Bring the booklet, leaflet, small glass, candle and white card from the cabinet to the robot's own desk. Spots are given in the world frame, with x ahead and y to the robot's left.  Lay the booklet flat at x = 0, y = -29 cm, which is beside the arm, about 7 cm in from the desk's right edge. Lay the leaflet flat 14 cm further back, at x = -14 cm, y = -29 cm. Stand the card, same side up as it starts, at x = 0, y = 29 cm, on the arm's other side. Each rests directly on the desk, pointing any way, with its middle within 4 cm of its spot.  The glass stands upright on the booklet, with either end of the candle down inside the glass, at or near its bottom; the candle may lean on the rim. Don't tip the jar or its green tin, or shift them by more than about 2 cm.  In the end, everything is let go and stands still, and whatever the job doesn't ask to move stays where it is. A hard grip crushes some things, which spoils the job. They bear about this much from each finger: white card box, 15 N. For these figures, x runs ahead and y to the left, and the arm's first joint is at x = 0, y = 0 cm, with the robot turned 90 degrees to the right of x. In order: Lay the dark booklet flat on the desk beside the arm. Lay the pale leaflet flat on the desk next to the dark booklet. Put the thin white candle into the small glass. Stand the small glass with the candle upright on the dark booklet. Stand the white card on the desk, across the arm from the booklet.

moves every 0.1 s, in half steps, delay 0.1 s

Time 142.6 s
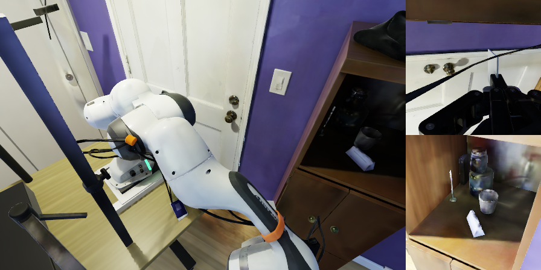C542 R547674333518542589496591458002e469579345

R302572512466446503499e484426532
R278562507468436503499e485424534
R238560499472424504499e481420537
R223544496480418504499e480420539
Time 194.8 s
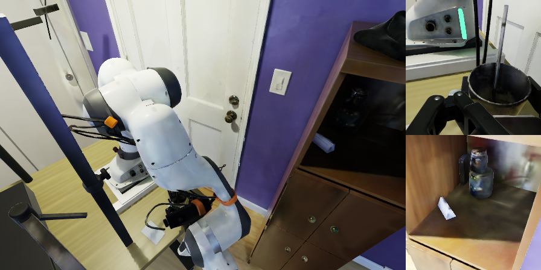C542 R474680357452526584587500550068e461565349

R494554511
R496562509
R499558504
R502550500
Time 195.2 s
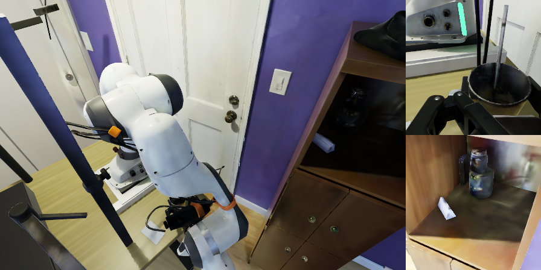C542 R473686359452524584587500550068e462569347

R503536497
R505524497
R505516497
R505512497495500497490
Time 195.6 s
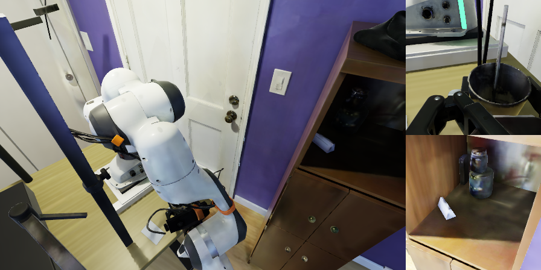C542 R473689359452523584587500550068e463572345

R503512497495500497521
R502510500496500499521
R500506502498500498521
R500504502498500500514
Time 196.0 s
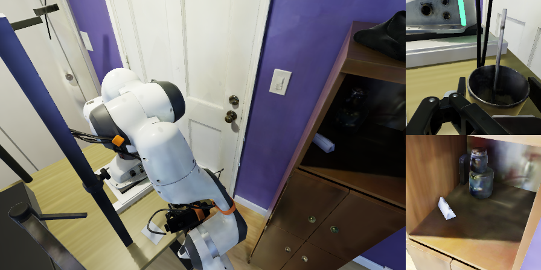C542 R473690358452525584587500550085e463572345

hold
hold
hold
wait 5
R513496475
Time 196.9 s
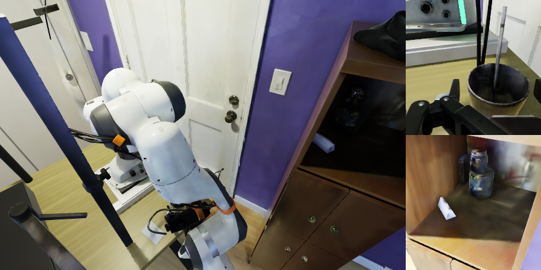C542 R473691358452525584587500550089e463572345

R528490449
R540488430
R537486435
R536486439
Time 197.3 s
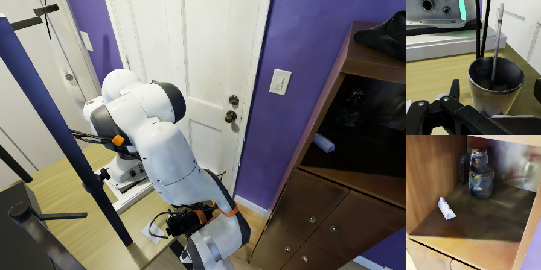C542 R476690353453528583587500550089e463573345

R529488447505500503500
R528490451505500505500
R523490456505500505500
R520490461505500505500
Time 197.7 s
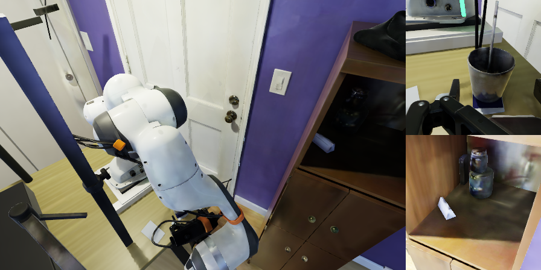C542 R481689346453529583587499549089e464576343

R518492468505500505500
R514490470505500505500
R515490472505500505500
R513490475506500507500
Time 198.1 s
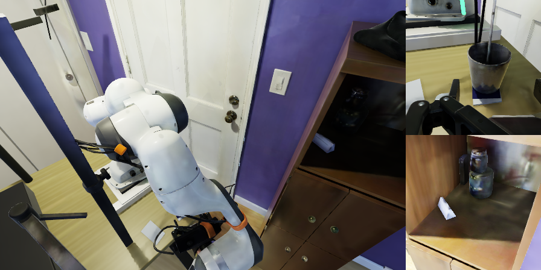C542 R483689342453529584587499549089e465579342

R513490475505500505500
R510492479505498505500
R507492484505498505500
R504492489505498505500
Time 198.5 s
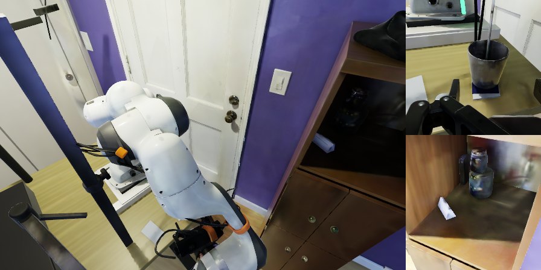C542 R484689340453529584587499549089e465581342

R503492493505500505500
R503490493503500505500
R501490494503500505500
R503492493
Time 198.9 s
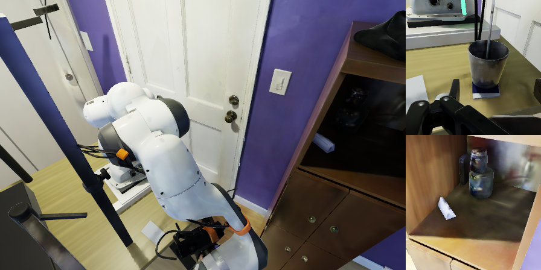C542 R484688340453528584587499550089e465582342

R501496496
hold
hold
hold
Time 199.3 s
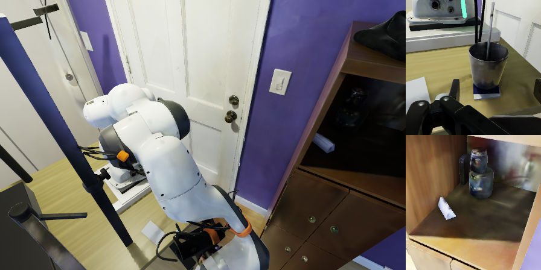C542 R484688339452526584587500549089e466583341

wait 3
R510498500498502500500e500498502
R539498502493506497500e505496505
R586498502485516495500e510492510
R644492504476528493500e518488517
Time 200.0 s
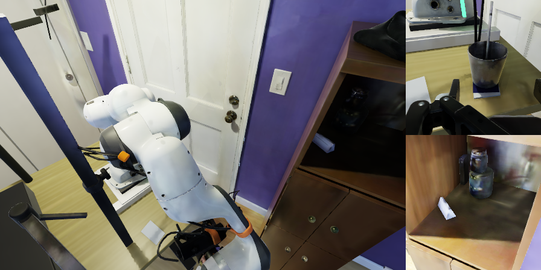C542 R487687338453527584587502549089e467584342

R702486506467540491500e523482524
R747468506463550488500e527476529
R782442507464560485500e530470534
R708448504475546489500e520472526
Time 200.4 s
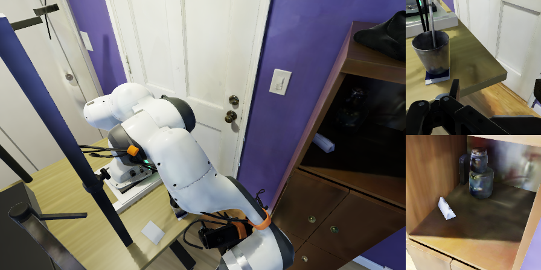C542 R519685340472543586596504529089e470583345

R720426504479552488500e518472529
R742402505483562489500e519472531
R693422502490554490500e513478522
R712388507494558491500e517474529
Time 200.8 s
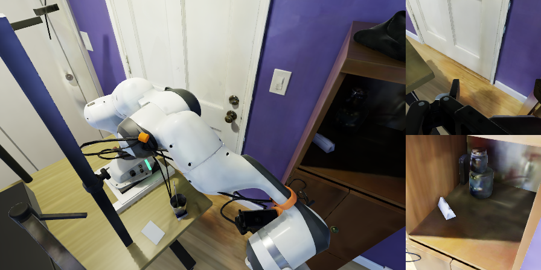C542 R548674342492551586600502508089e474580349

R732356512502564489500e517472533
R682384508502554491500e511478524
R687354513508554490500e515474530
R690332516516558490500e513472532
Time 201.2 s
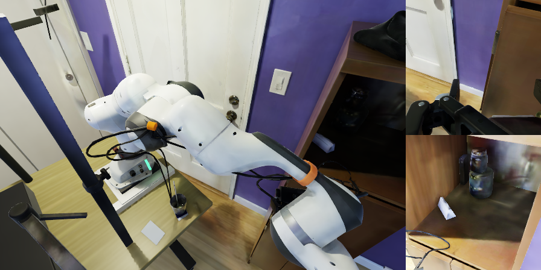C542 R578656345516551584598497483089e478578353

R698304519525564491500e515474534
R682298520529558492500e515474534
R649314517531550493500e513476530
R612348509528540496500e507482523
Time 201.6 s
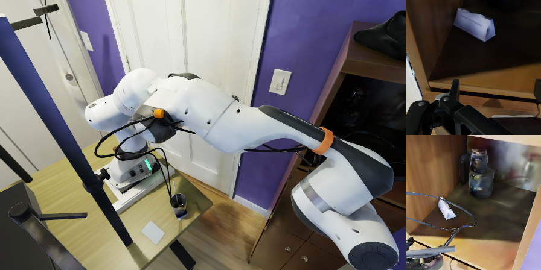C542 R609624351542539582589496456089e480575359

R573398497522532497500e503486514
R542446485514522499500e499490506
R522476481510516500500
R514492479506514501500
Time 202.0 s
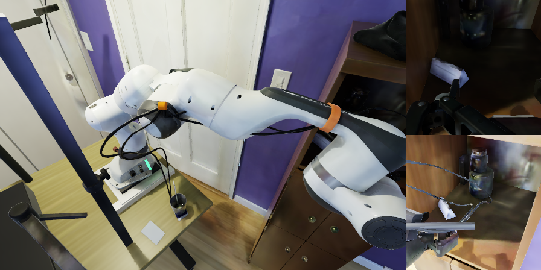C542 R616613354549533581586499449089e482574361

R512496479506514501500
R512496479504512501500
R512496479504512499500
R508498482504510499500
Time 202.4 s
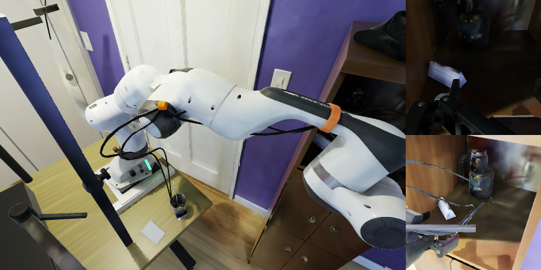C542 R617612353551532580585499447089e482574361

R504500489502506500500
R499502496
hold
hold
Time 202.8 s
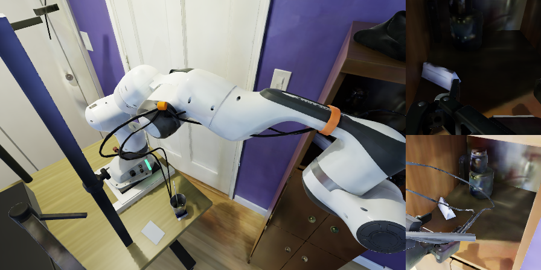C542 R618612350554531579583500444089e482574361

R497498503
R497498503
R497496503
R496496501
R498498500
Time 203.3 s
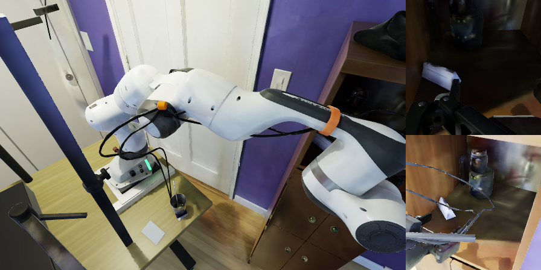C542 R618612351554531579583500444089e481573361

hold
hold
hold
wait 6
R496510529500490500460
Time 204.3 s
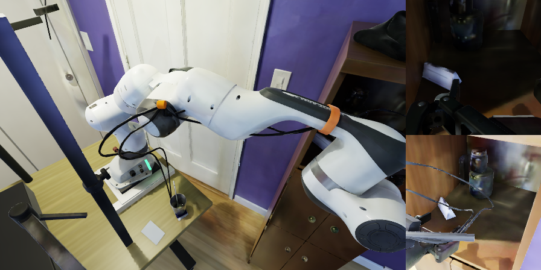C542 R618612351554531579583500444089e481573361

R494522557500480500460
R493524561500478500460
R490532578498472500460
R488540585498468500460
